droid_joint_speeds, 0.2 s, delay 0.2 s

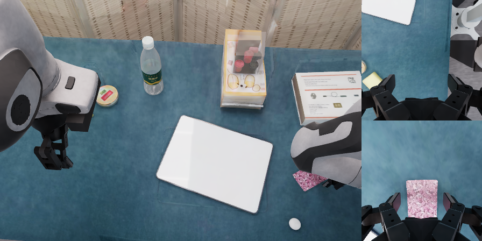R joints 0 16 -8 -147 7 162 -2, 440 -325 26, 0 0 -100, -85 -53 0, 70. L joints 0 -41 1 -154 -1 113 45, 331 249 303, 0 -3 -100, -100 -2 1, 85. Camera 90 18 832, 50 5 -86, 10 -99 0

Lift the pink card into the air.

[-0.02, 0.06, 0.02, 0.02, 0.02, 0.05, -0.02, 0.18, 0.00, 0.00, 0.00, 0.00, 0.00, 0.00, 0.00, 0.00]
